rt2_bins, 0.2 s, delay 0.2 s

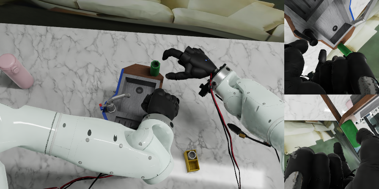R 571 -78 276, -24 95 -21, -97 -25 -1, 44, tips 5 -121 193, 7 -173 190, -10 -138 116, 10 -132 107, 20 -121 92. L 413 -52 308, 0 0 -100, 99 -13 0, 36, tips -7 132 193, -3 178 198, -10 135 108, 3 134 100, 19 124 93. Camera 168 -31 1122, 34 3 -94, 8 -100 0

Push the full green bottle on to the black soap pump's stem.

0 127 128 124 139 130 128 126 128 128 128 128 128 128 128 128 128 128 128 128 128 128 128 128 128 128 128 128 128 164 128 128 128 128 128 128 128 128 128 128 128 128 128 128 128
